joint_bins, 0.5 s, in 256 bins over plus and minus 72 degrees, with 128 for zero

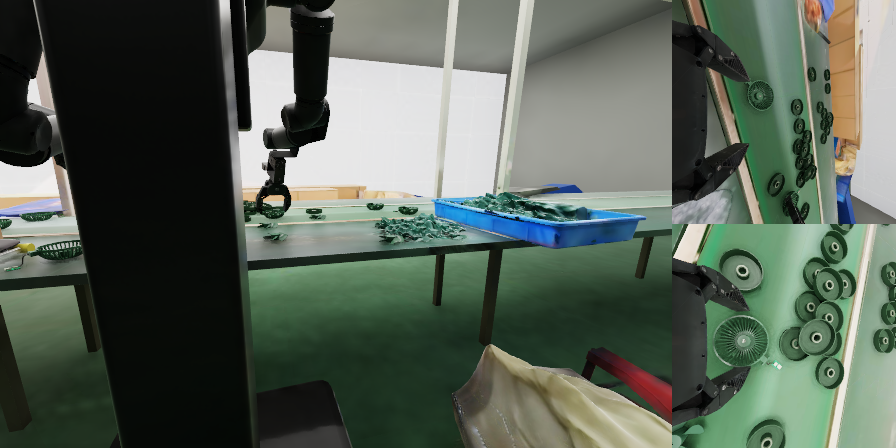R joints -42 -3 21 -55 -14 66 2, 599 -132 18, 39 11 -92, 29 -96 0, 101. L joints 10 12 16 -116 -6 48 -37, 466 328 109, 75 -23 -62, -27 -96 3, 108. Camera -598 -123 212, 95 -23 -20, -24 -97 0

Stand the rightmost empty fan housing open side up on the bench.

128 126 130 128 124 127 126 190 128 128 128 128 128 128 128 255
